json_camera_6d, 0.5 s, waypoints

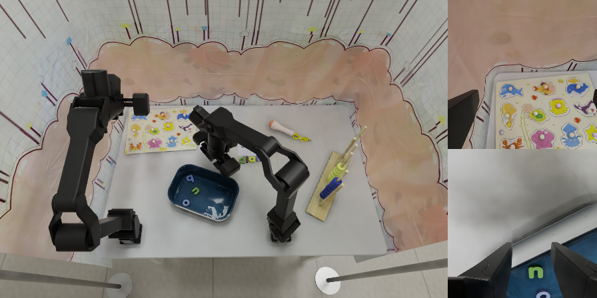R -32 48 951, -8 53 85, 62 69 -37, 30. L -307 -153 834, -2 -37 93, 100 2 2, 86. Camera 954, 2 -48 -88
{"right": {"position": [-0.032, 0.048, 0.951], "rotation": [0.779, -0.497, 0.383, 0.623, 0.689, -0.371], "gripper": 0.030}, "left": {"position": [-0.307, -0.153, 0.834], "rotation": [0.025, -0.929, -0.368, 1.000, 0.017, 0.025], "gripper": 0.086}}

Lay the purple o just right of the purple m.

{"right": {"position": [-0.118, 0.133, 0.900], "rotation": [0.461, -0.653, 0.602, 0.879, 0.431, -0.205], "gripper": 0.031}, "left": {"position": [-0.307, -0.153, 0.834], "rotation": [0.025, -0.929, -0.370, 1.000, 0.017, 0.025], "gripper": 0.086}}
